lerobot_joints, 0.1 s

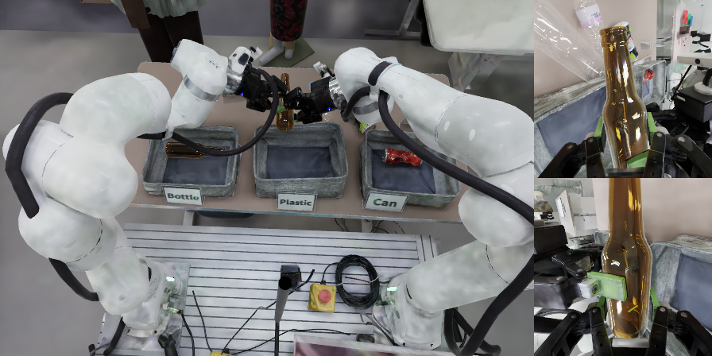R joints 19 -1 11 -129 74 132 -18, 451 12 197, 0 82 -57, 0 -57 -82, 54. L joints -53 2 27 -124 -72 128 22, 488 8 200, 1 -82 -57, 0 -57 82, 54. Camera -178 29 1046, 44 2 -90, 4 -100 0
{"right_j1.pos": 19.4, "right_j2.pos": -1.4, "right_j3.pos": 10.9, "right_j4.pos": -128.5, "right_j5.pos": 74.2, "right_j6.pos": 132.1, "right_j7.pos": -18.3, "right_grip.pos": 62, "left_j1.pos": -52.6, "left_j2.pos": 2.1, "left_j3.pos": 27.2, "left_j4.pos": -123.9, "left_j5.pos": -72.0, "left_j6.pos": 128.2, "left_j7.pos": 22.3, "left_grip.pos": 62}

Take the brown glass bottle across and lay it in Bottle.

{"right_j1.pos": 19.5, "right_j2.pos": -1.6, "right_j3.pos": 10.8, "right_j4.pos": -128.5, "right_j5.pos": 74.0, "right_j6.pos": 131.9, "right_j7.pos": -18.2, "right_grip.pos": 92, "left_j1.pos": -52.6, "left_j2.pos": 2.3, "left_j3.pos": 27.2, "left_j4.pos": -123.8, "left_j5.pos": -72.1, "left_j6.pos": 128.2, "left_j7.pos": 22.4, "left_grip.pos": 41}
